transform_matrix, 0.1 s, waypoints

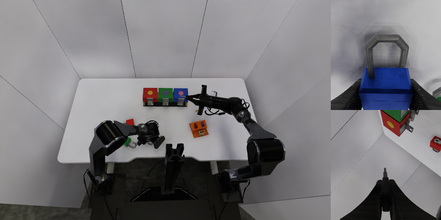R 359 -111 267, 45 82 -36, -75 12 -65, 7. L 244 126 25, 21 27 -94, -78 62 0, 48. Camera -140 27 1003, 50 -2 -86, -1 -100 2
right matrix: 0.492 -0.747 0.447 0.359 -0.557 0.124 0.821 -0.111 -0.669 -0.653 -0.355 0.267; gripper: 0.007
left matrix: -0.586 -0.783 0.209 0.244 -0.736 0.622 0.269 0.126 -0.341 0.003 -0.940 0.025; gripper: 0.048

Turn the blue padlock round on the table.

right matrix: 0.490 -0.749 0.445 0.359 -0.554 0.127 0.823 -0.111 -0.673 -0.650 -0.352 0.267; gripper: 0.000
left matrix: -0.265 -0.963 0.047 0.245 -0.945 0.269 0.188 0.119 -0.194 0.006 -0.981 0.057; gripper: 0.005
